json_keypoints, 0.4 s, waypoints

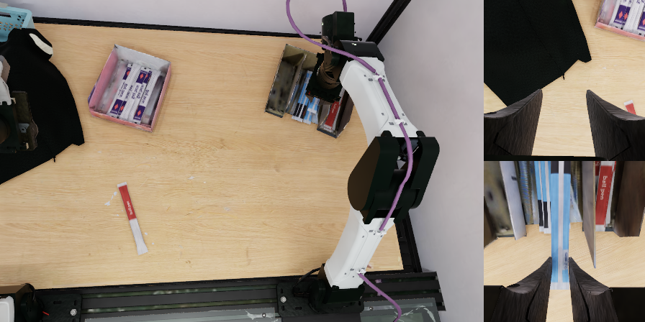R 466 -328 123, 38 -23 -90, -41 -91 6, 17. L 329 305 205, 75 -1 -66, -1 -100 0, 47. Camera 2 0 853, 37 -16 -92, -6 -99 15
{"right": {"points": [420.9, -300.7, 231.2, 473.6, -311.2, 122.3, 458.4, -344.6, 124.4]}, "left": {"points": [238.9, 306.7, 284.3, 328.2, 271.7, 204.6, 328.9, 339.1, 204.4]}}

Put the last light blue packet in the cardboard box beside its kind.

{"right": {"points": [435.7, -301.0, 214.7, 494.5, -315.8, 110.6, 486.5, -334.7, 110.8]}, "left": {"points": [238.8, 306.6, 284.3, 328.2, 271.4, 204.7, 328.9, 339.4, 204.6]}}
